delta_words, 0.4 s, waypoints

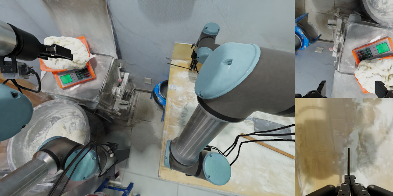R 302 710 524, 0 100 0, -33 0 -95, 4. L -329 339 306, 0 88 48, -100 -2 3, 88. Camera 767, -2 92 38, 100 2 0

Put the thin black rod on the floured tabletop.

R right 172 up 28 near 113 ccw 1 close 4
